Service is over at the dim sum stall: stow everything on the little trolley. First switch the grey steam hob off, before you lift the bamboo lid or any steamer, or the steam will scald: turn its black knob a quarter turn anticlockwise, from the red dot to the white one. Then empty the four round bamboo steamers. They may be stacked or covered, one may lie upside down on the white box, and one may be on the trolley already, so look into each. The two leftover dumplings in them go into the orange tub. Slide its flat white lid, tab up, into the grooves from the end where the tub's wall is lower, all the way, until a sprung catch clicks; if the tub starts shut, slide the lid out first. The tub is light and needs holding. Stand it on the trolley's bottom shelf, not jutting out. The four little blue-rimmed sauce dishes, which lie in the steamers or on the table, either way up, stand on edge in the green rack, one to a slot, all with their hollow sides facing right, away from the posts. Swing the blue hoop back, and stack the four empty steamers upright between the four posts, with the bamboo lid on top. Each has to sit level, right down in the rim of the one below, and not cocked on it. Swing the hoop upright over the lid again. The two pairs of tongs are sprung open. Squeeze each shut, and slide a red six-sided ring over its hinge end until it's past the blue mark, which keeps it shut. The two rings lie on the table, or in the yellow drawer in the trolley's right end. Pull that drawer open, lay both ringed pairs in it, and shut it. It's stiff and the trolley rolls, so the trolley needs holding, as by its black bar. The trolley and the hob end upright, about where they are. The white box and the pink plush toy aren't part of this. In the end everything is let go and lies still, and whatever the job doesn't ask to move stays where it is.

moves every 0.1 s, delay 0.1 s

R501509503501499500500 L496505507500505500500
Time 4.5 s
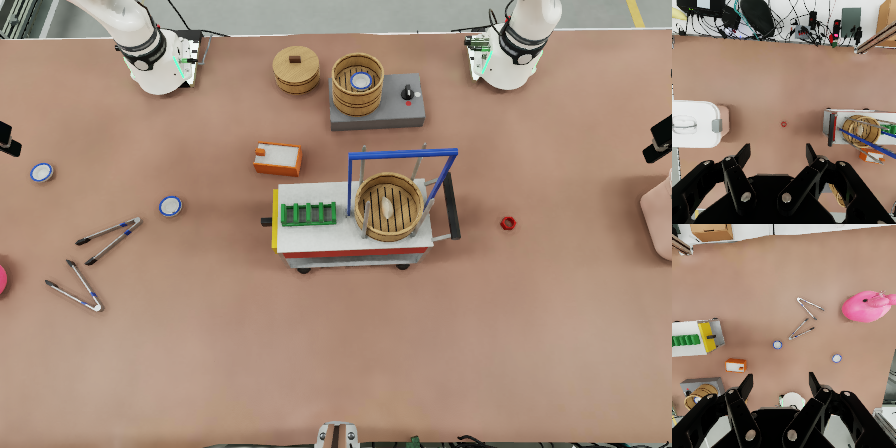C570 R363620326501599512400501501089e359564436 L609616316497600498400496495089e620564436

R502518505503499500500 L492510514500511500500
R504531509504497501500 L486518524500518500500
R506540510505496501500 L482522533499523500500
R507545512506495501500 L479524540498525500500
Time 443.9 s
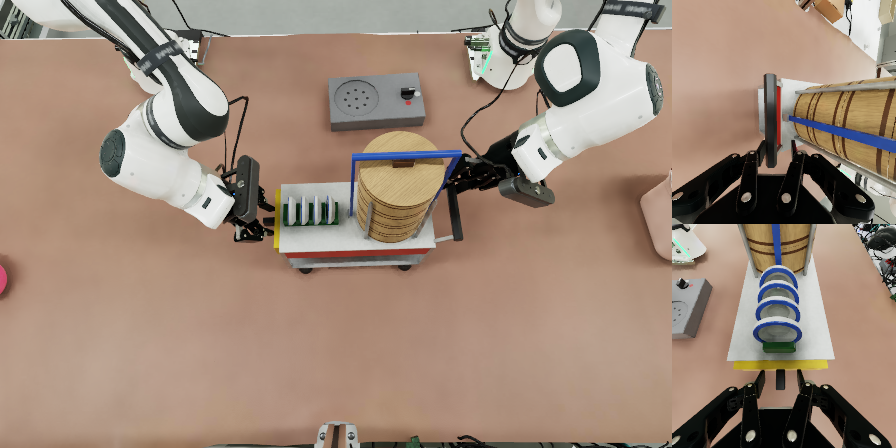C570 R455695325551586501503500400056e369577412 L550679337442582498418442498045e615564437

R482490500 L513493501
R469475499 L524476500
R457461499 L535461501
R450447500 L544450503
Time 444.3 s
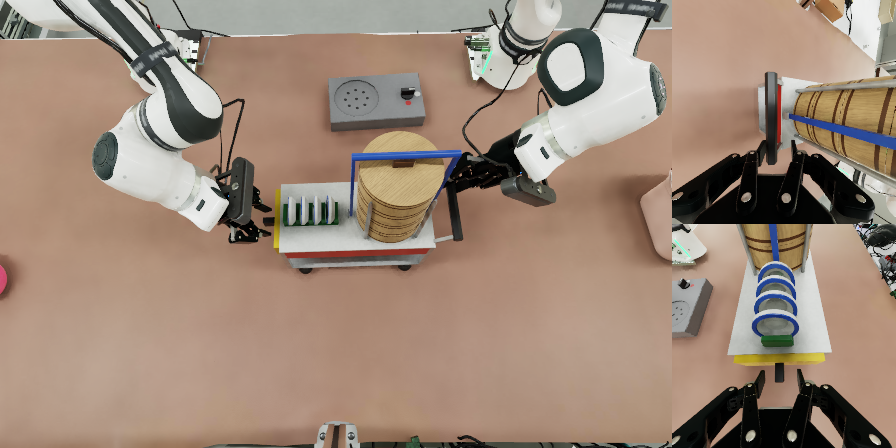C570 R452694325550586502502502400056e368576413 L551677338441581499419441497045e615563439

R448440503 L550445505
R457448507 L544455506500500497500
R467459510 L536466505500499496500
R480477511 L525483503501499496500
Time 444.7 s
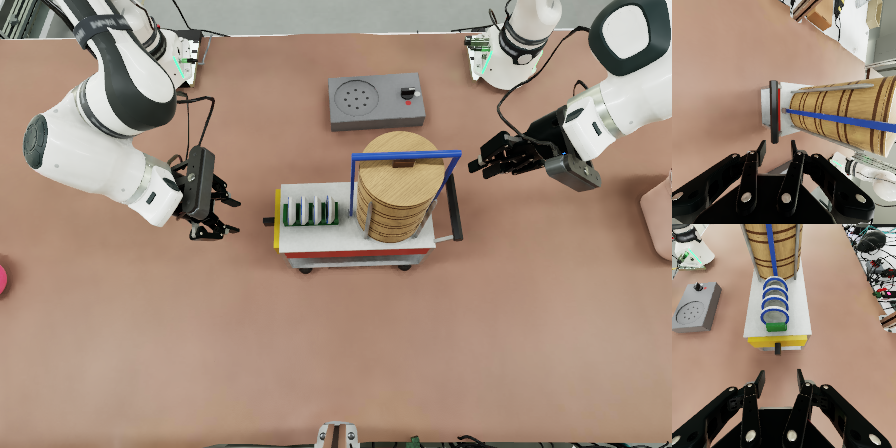C570 R438678322550587502502502400056e365571421 L562662338440580499420440499045e619562448

R490490510 L517495502501499496500
R495497509 L513502501501500495500
R496499507 L512505500502500495500
R497498506 L512505500502500495500
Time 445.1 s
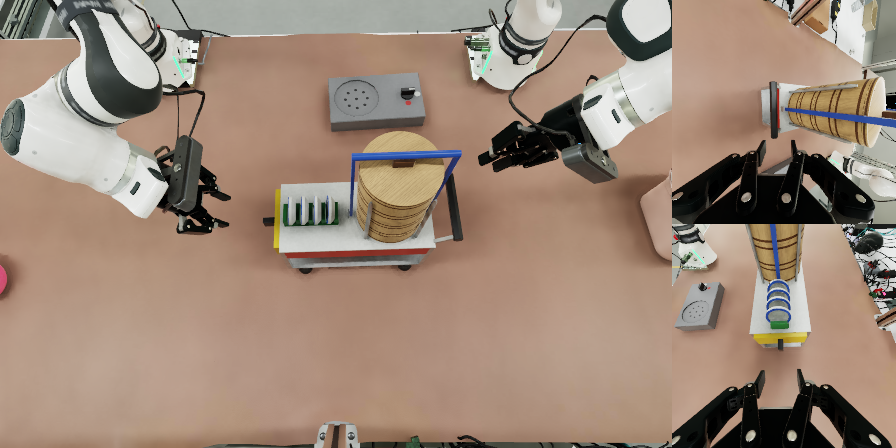C570 R435675324549587502502502400056e364569425 L564658339439579498421439499045e621561451

R497496505 L512504500501499495500
R496496504 L510503499501499496500
R495496503 L508501498
R496497502 L504500498
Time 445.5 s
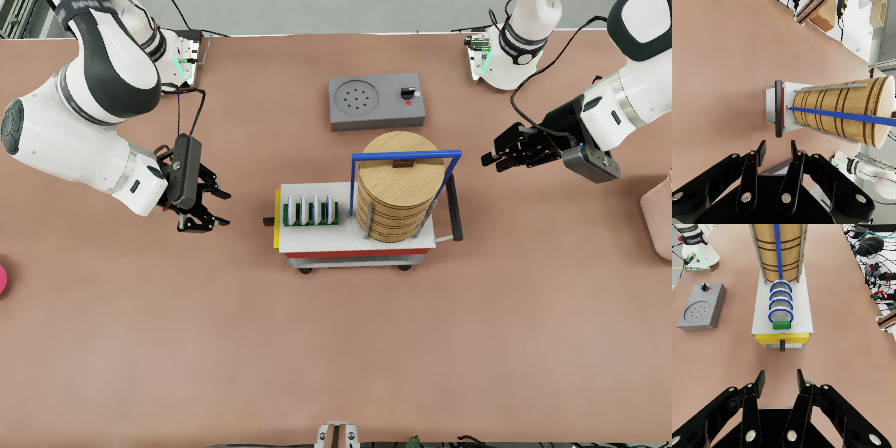C570 R435675325550586502503501400056e364568426 L566659339442582499418442498045e621561451

R498498500 L501499499
L499498499
R501501498 L498498499
R501502498 L498498500
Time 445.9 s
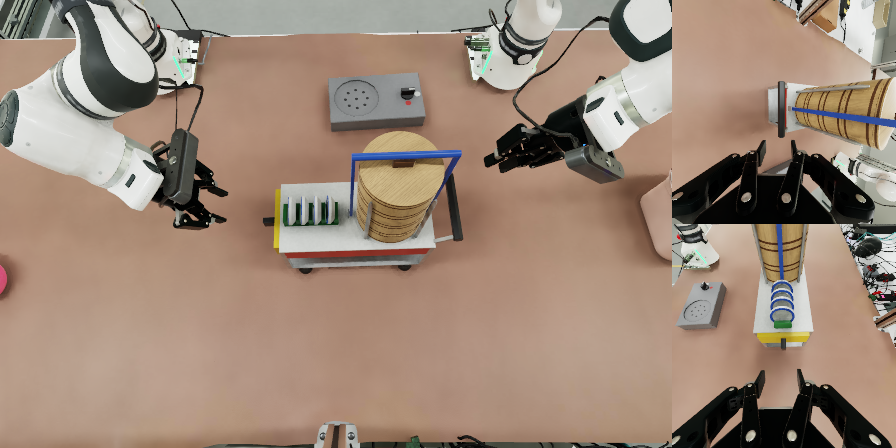C570 R434674325550587501503500400056e364567428 L567659339443582499418443498045e621561451

R502502498
R502501499
R502501498
R502501499
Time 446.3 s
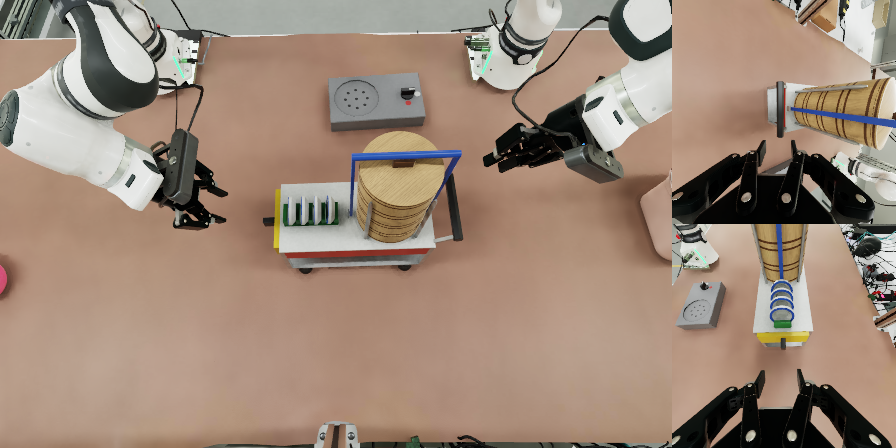C570 R434674325550587501502500400056e364567428 L567659339443582499418443498045e621561451

R502501499
R502501499
R502501499
R502501499
R502501498
R502501498
R502501498
R502501498
R502500498
R502499498
R502499498
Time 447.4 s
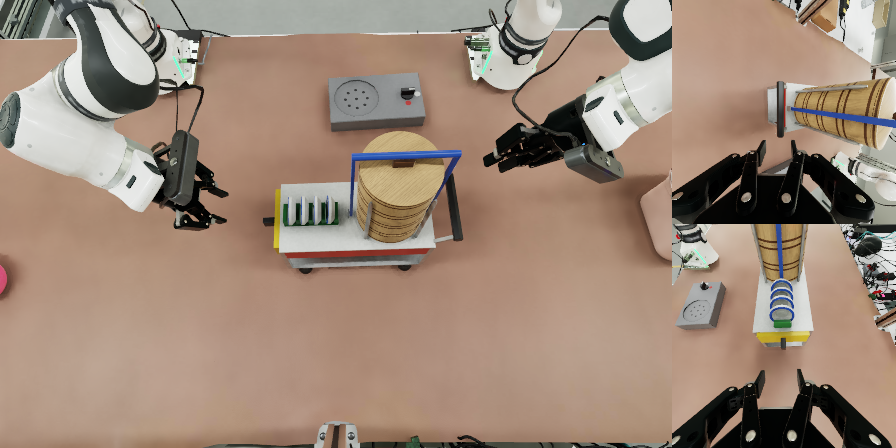C570 R434675325550587501502500400056e364568428 L567659339443582499418443498045e621561451

R501498498
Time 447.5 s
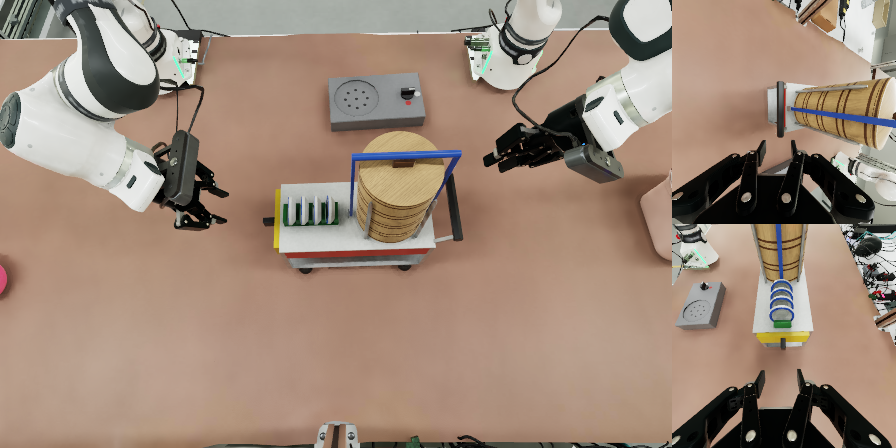C570 R434674325550587501502500400056e364568428 L567659339443582499418443498045e621561451

done
